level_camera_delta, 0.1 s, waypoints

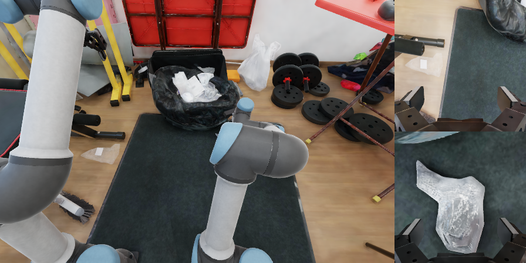R 210 890 712, -7 99 15, 91 0 41, 85. L -362 350 611, 2 98 17, 100 -3 5, 85. Camera 953, 0 77 64, 100 -1 0

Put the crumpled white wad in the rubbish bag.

R499528505500501500501 L499499499500501501501
